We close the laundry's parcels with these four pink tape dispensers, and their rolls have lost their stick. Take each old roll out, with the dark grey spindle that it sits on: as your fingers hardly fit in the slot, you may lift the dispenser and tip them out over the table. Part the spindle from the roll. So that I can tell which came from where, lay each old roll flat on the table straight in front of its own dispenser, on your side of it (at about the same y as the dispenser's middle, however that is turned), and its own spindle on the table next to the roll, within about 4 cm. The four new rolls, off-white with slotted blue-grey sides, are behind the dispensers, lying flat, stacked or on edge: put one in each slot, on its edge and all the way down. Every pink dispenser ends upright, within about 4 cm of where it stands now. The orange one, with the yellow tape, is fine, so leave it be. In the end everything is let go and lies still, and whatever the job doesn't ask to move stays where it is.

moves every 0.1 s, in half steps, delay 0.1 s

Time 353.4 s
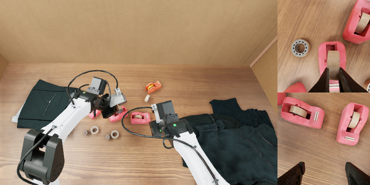C560 R524691316487592537595501531057 L474701339546586521542500409015

L500552497490502504500
L500558497487500504500
L499562496486500505500
L499554496487500504500
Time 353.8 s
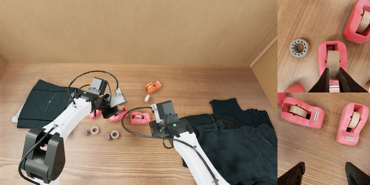C560 R524691316487592537595501531057 L474704339545587520542499409015

L499544496490500504500
L500538497490500504500
L499538496491500502500
L500538497491500502500
L500536497491502502500
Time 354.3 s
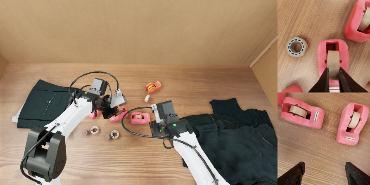C560 R524691316487592537595501531057 L474704339545587520542498409015

L499538496490502504500
L499538496491500502500
L499536496491500502500
L499536496491500502500
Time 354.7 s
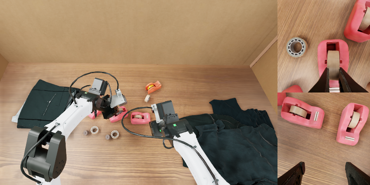C560 R524691316487592537595501531057 L474705339545587519542498409015

L499536496490502504500
L499536496490502504500
L499536496491500502500
L499534496491500502500
L499534496491500502500
L499534496491502502500
L499534496491502502500
L499534496491502502500
L499534496491500502500
L500534494491500502500
L500528497491502502500
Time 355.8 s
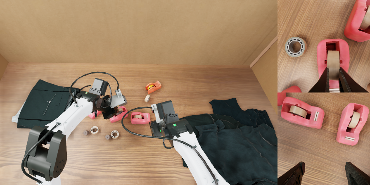C560 R524691316487592537595501531057 L474706339545587518542497409015

L500522497494500503500
L500522497494500503500
L499520499
L499520499
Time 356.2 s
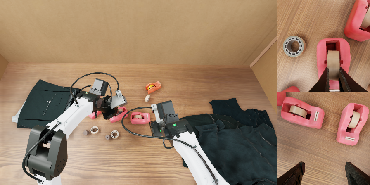C560 R524691316487592537595501531057 L474707339545588518542497409015

L500520497
L499524496494500503500
L499530496491500502500
L497532494491500502500
L497534494491500502500
L499532493491500502500
L499534493491500502500
L499536493491500502500
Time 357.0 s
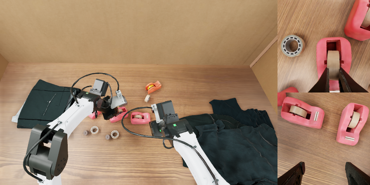C560 R524691316487592537595501531057 L474708339544588517542496409015

L497528494493500501500
L499520496
L500512497496500501500
L501506499499500501500
L501506499
L499506499
L499506499
L499506499
L499506499
L499506499
L499506499
L499506499
L500506497
L501506499
L501506499
L501506499
L501506499
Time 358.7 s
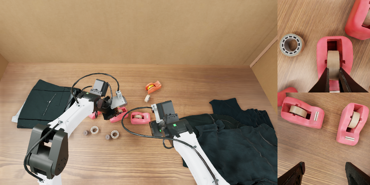C560 R524691316487592537595501531057 L474709339544588517542496410015

L501506499
L501506499
L501506499
L501504499
L501504499
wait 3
L501502499499500499515
L500502500499500499515
